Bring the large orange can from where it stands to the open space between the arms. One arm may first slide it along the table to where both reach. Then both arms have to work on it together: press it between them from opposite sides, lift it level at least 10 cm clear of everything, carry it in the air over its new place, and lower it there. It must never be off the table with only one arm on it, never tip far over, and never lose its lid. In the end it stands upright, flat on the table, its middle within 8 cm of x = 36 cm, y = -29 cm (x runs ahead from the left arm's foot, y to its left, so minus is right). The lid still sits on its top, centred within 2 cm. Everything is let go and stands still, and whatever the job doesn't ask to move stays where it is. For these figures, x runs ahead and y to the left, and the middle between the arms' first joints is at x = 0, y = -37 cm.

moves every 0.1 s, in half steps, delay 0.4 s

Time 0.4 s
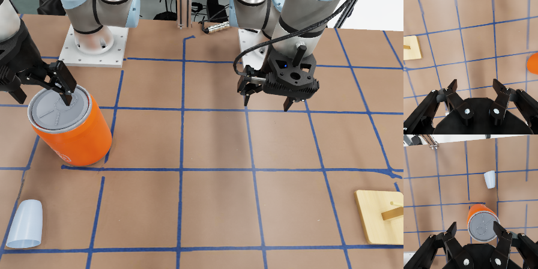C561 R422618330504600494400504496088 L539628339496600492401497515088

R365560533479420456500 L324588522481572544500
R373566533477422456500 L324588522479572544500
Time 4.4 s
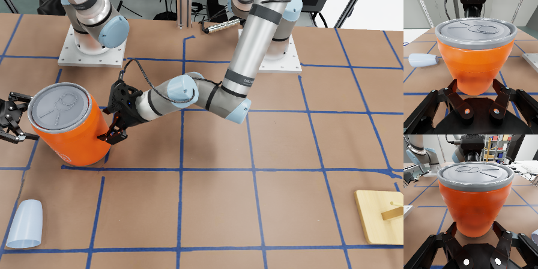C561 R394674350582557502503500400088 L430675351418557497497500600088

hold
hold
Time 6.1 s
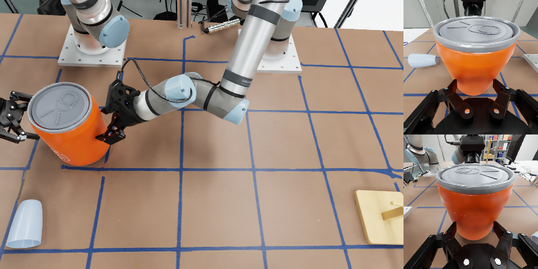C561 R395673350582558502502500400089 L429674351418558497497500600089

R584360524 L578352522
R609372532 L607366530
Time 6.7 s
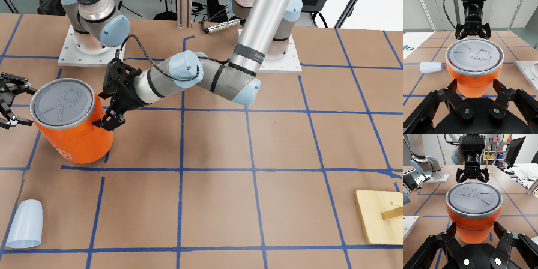C561 R402651351582558502502500400089 L436652352418558497497500600089

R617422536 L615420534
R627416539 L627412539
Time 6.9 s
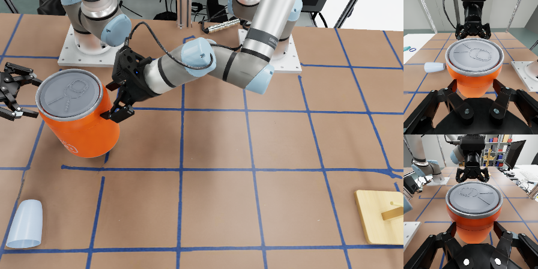C561 R411643354582558502502500400089 L445644355418558497497500600089

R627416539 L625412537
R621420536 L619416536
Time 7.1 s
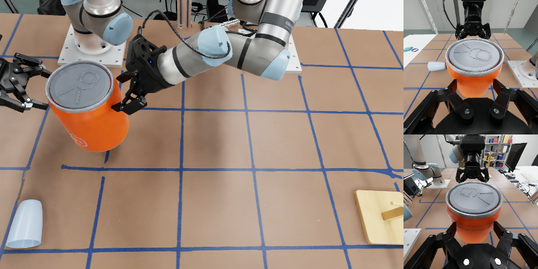C561 R418638356582558502502500400089 L452639357418558497497500600089

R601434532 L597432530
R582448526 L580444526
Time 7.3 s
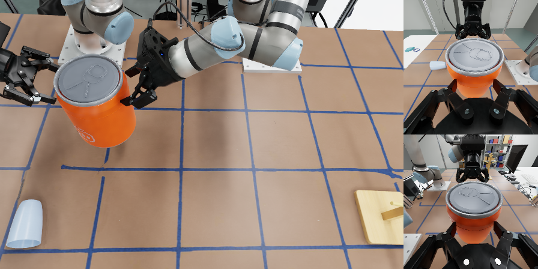C561 R423634357582558502502500400089 L457635358418558497497500600089

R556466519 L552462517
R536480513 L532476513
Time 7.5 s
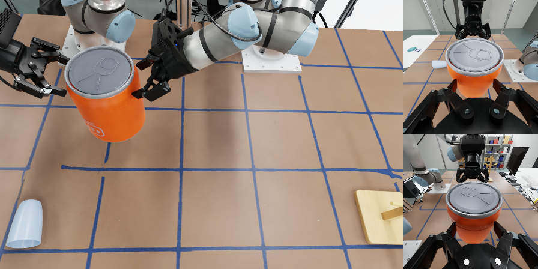C561 R431629359582558502502500400089 L465630360418558497497500600089

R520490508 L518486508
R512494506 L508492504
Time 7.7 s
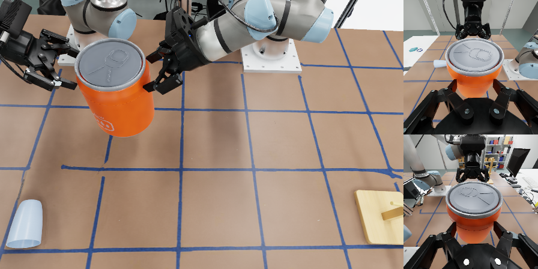C561 R437625361582558502502500400089 L471626362418558497497500600089

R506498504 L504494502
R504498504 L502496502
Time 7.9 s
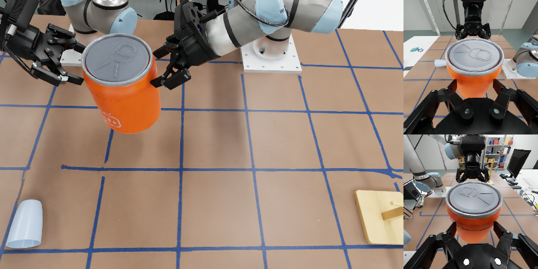C561 R440623362582558502502500400089 L474624363418558497497500600089

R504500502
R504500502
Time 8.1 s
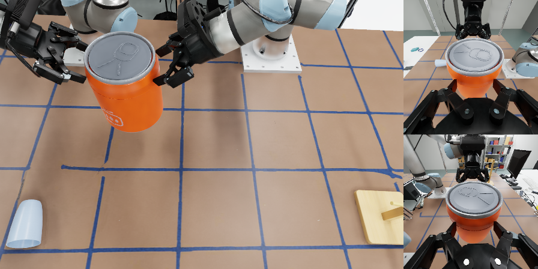C561 R441623362582558502502500400089 L475624363418558497497500600089

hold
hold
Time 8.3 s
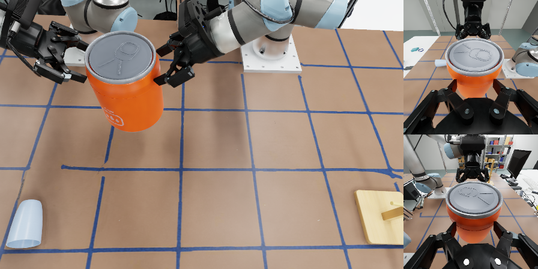C561 R441623362582558502502500400089 L475624363418558497497500600089

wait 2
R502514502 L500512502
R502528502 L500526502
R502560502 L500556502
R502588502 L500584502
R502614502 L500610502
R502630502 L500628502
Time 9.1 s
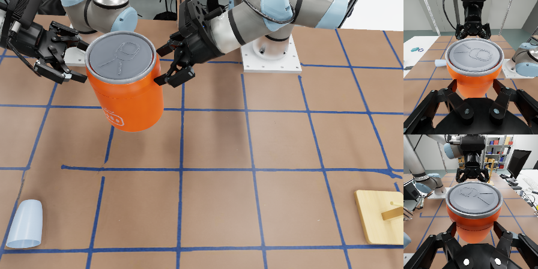C561 R441623362582558502502500400089 L475624363418558497497500600089

R502638502 L500634502
R502638502 L500636502
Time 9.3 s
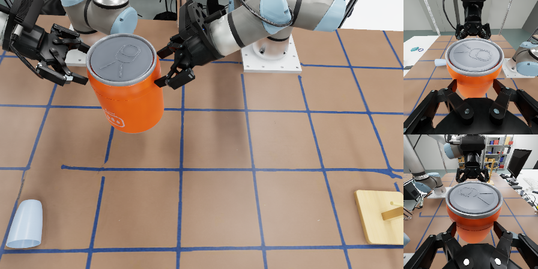C561 R441627362582557502502500400089 L475628363418558497497500600089

R502628504 L500624502
R502616504 L500614502
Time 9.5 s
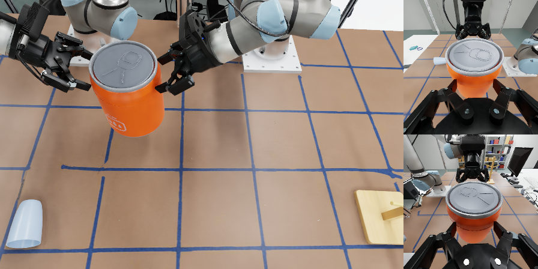C561 R441634362582557502502500400089 L475635363418558497497500600089

R502594504 L500592502
R502576504 L500574502
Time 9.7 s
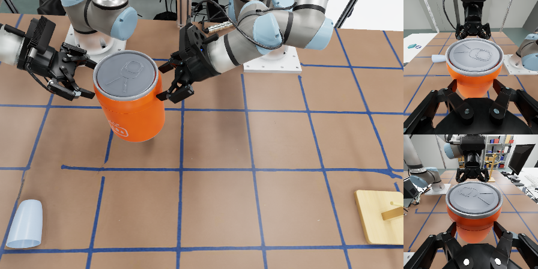C561 R441642362582557502502500400089 L475643363418558497497500600089

R502554504 L500550502
R502540502 L502534502
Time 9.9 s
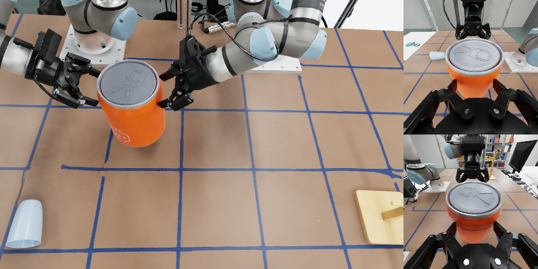C561 R441651362582558502502500400089 L475652363418558497497500600089

R502526502 L502520502
R502516502 L500510502
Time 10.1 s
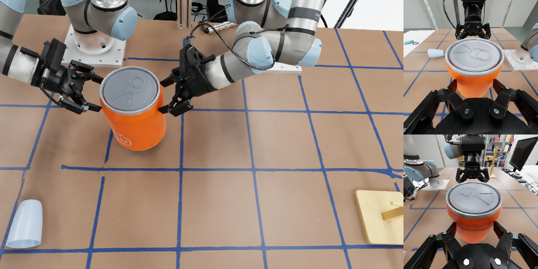C561 R441655362582558502502500400089 L475656363418558497497500600089

R500510502 L500506500
R502506502 L502504502
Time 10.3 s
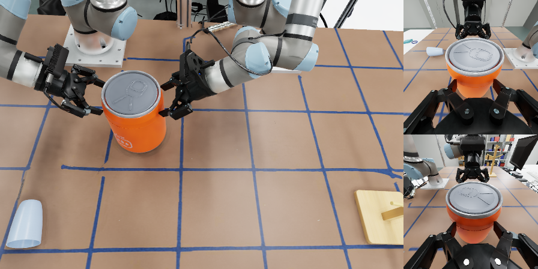C561 R441658362582558502502500400089 L475659363418558497497500600089

R502504502 L502504502
R502504504 L502504502
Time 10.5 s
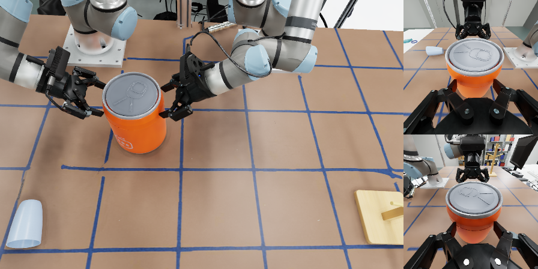C561 R441659362582558502502500400089 L475660363418557497497500600089

R502504504 L502504502
R502504504 L502504502
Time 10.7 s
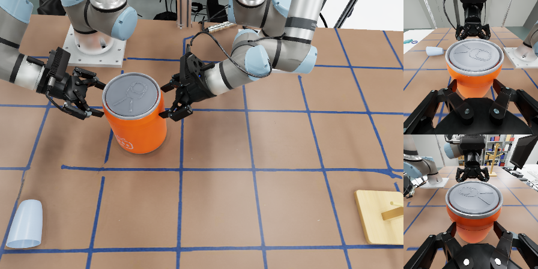C561 R441659362582558502502500400089 L475660363418557497497501600089

R496504502 L506504502
R490504502 L512504502
R484512502 L518512502
R476520502 L526518503
R474540499 L524536502
R476556500 L522554502
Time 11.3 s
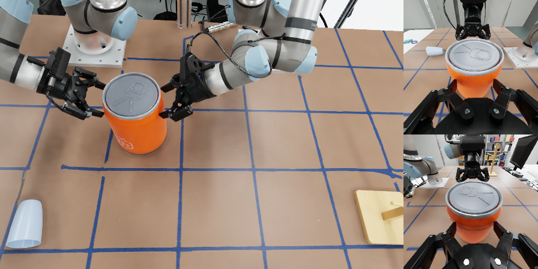C561 R441660362582557502503500400089 L475660363418557497497500600088

R486572500 L512568502
R496582500 L502578502
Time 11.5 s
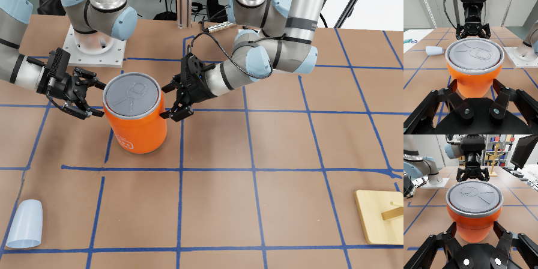C561 R440660362582557502503500400088 L476661363418557497497500600088

R508572500 L490568502
R518560500 L482556502
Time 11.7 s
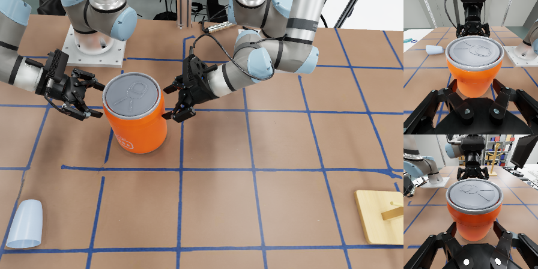C561 R439662362582557502503500400088 L477663364418557497497500600088

R520540500 L480538504
R520524500 L480524504
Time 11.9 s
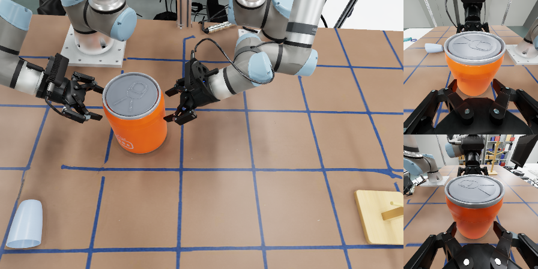C561 R438667362582557502503500400088 L478667364418557497497500600088

R514514500 L486514502
R510508500 L490506502
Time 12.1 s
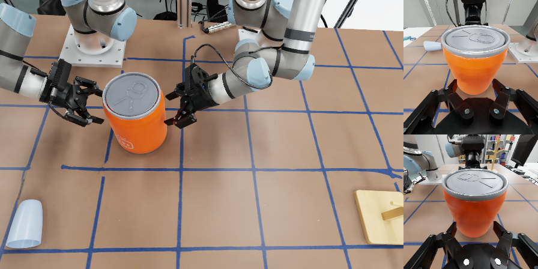C561 R439672362582557502503500400088 L477672363418557497497500600088

R506504500 L494502500
R504504500 L496500500
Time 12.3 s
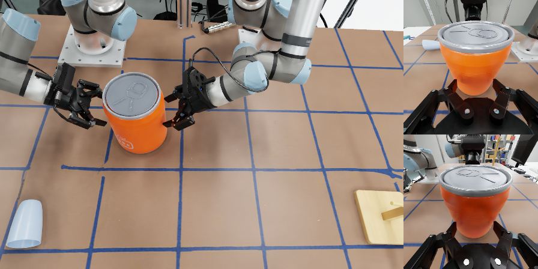C561 R440673362582557502503500400088 L476674364418557497497500600088

R504502502
R504502502
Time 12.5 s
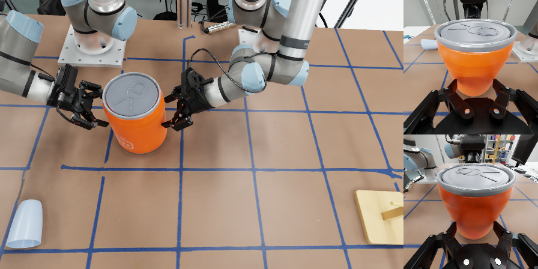C561 R441674362582557502503500400089 L475674364418557497497500600088

R504502502
R504502504
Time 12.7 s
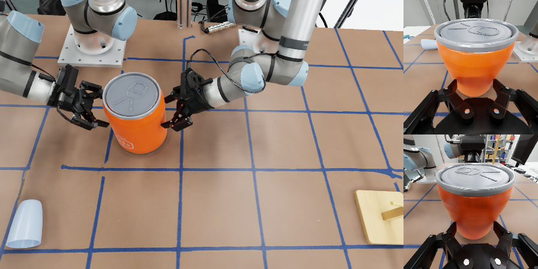C561 R441674362582558502503500400089 L475674364418557497497500600089

R504502504
R504502504
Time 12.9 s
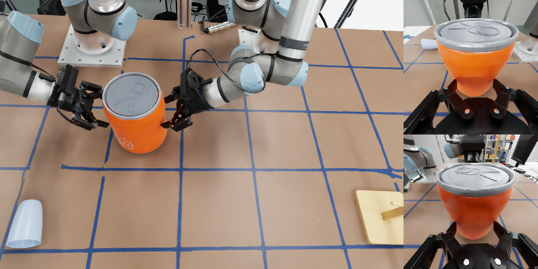C561 R441674362582558502502500400089 L475674364418558497497500600089

R504492504 L498490502
R502482504 L498480502
R502452504 L498450502
R502424502 L498420502
R516388506 L512380504
R528358509 L524352508
R564352519 L560344517
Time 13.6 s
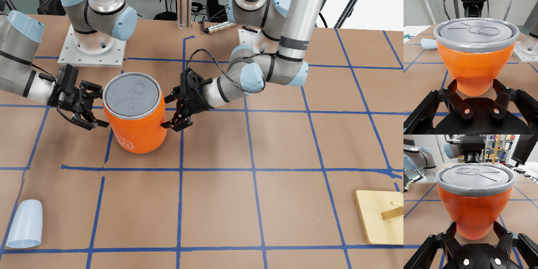C561 R441673362582558502502500400089 L475674364418558497497500600089

R593352528 L590346526
R584390526 L580384524
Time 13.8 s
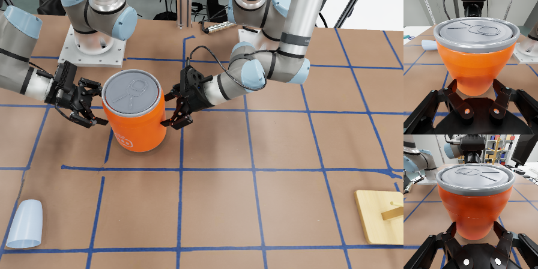C561 R441668362582557502503500400089 L475669364418558497497500600089

R603400532 L599394530
R617406536 L613402534
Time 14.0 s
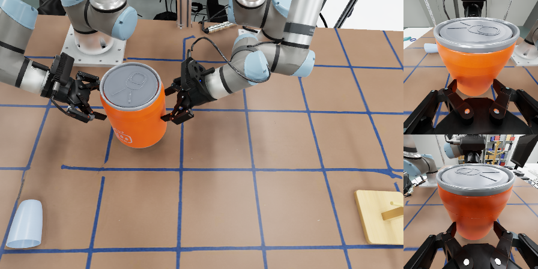C561 R443659363582557502503500400089 L477660364418558497497500600089

R621412536 L615408536
R621416534 L615412536
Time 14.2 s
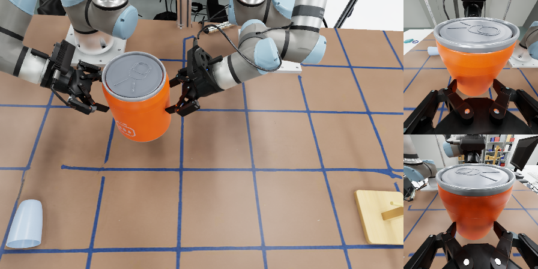C561 R448650364582558502502500400089 L483651365419558498497500600089

R601430530 L595426530
R582444524 L576440524
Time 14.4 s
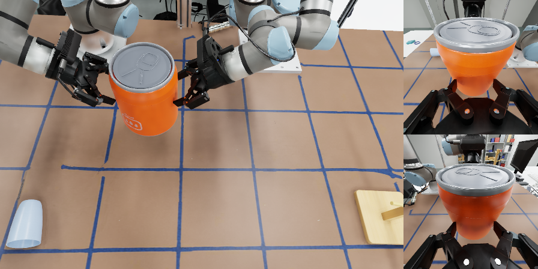C561 R454645366582557502502500400089 L488646367419558498497500600089

R556462517 L550458517
R536476511 L530472511
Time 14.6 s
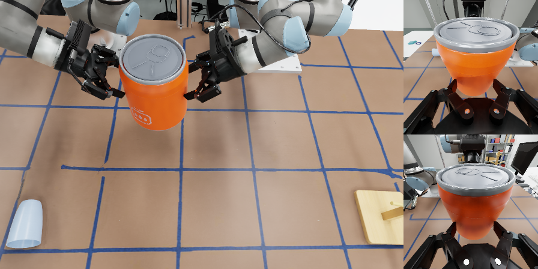C561 R462640368582558502502500400089 L496641369419558498497500600089

R520486506 L516482506
R512492502 L506488502
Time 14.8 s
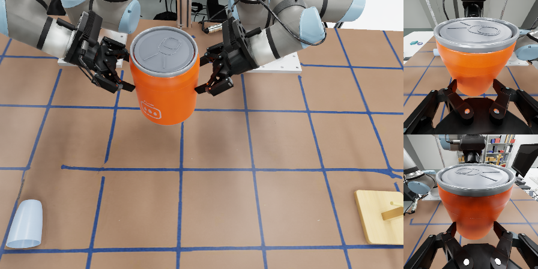C561 R468635370582558502502500400089 L503636371418558498497500600089

R508496502 L502492500
R504496500 L500494500
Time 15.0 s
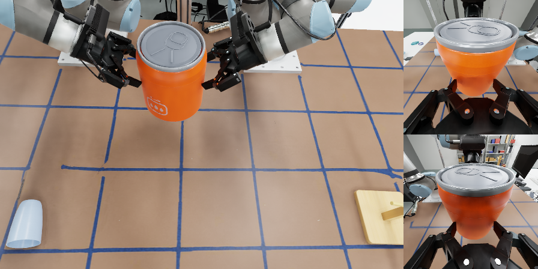C561 R470634370582558502502500400089 L505635372418558498497500600089

R504498500 L500494500
R504498500 L498494500
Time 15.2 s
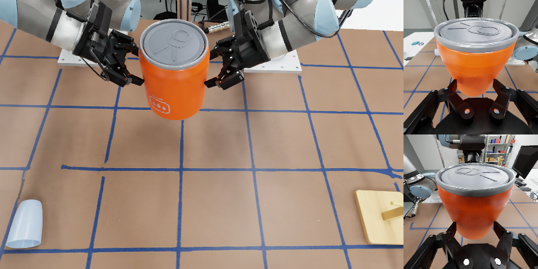C561 R471633371582558502502500400089 L505634372418558498497500600089

R504498500 L498494500
R504498500 L498494500
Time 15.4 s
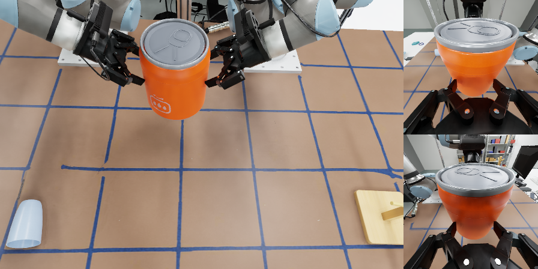C561 R471633371582558502502500400089 L506634372418558498497500600089

R504498500 L498496500
R504498500 L498496500
R518498504 L514496504
R534498509 L530496509
R568506519 L566504517
R597514528 L596510526
R615532532 L613530532
R625550535 L623548534
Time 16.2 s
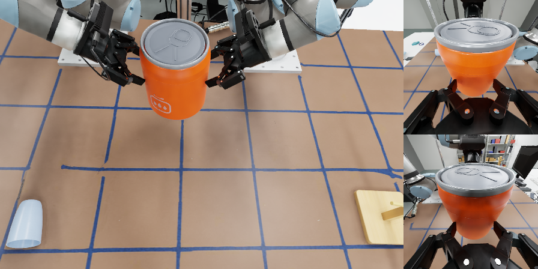C561 R472633371582558502502500400089 L506634372418558498497500600089

R613576532 L609574532
R599598528 L595596530
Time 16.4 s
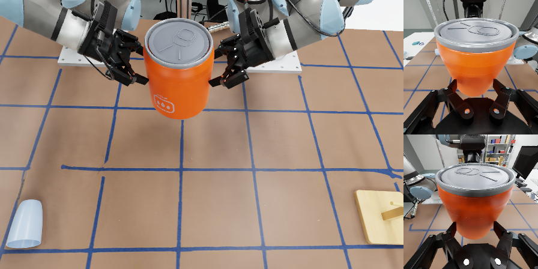C561 R476633372582558502502500400089 L511634373418558498497500600089

R574620521 L568618521
R550634515 L546632517
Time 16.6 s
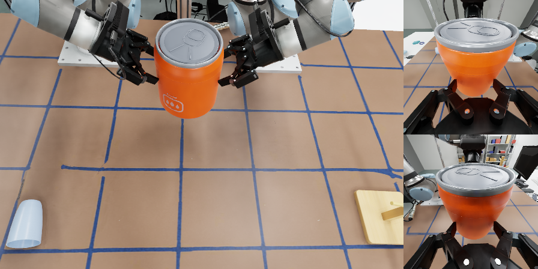C561 R484635374582558502503500400089 L518636375418558498497500600089

R530642511 L526642511
R518646508 L512646508
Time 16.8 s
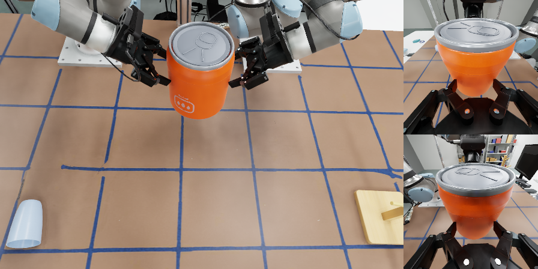C561 R490640376582558502503500400089 L525640377418558497497500600089

R510634506 L504634506
R506622504 L500622504
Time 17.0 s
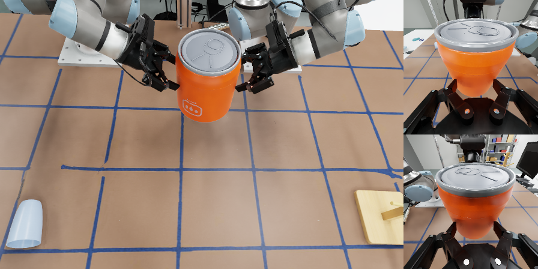C561 R495650377582557502502500400089 L529650378418558497497500600089

R504598504 L500596504
R502576504 L498576504
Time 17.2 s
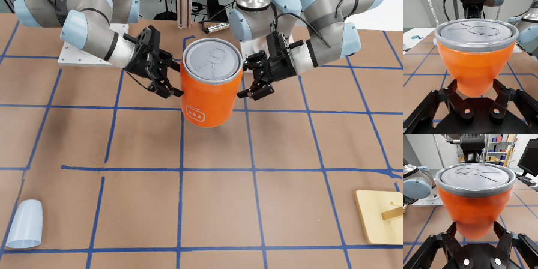C561 R496658377582557502502500400089 L530658378418558497497500600089

R502554504 L498552504
R500538502 L498536502
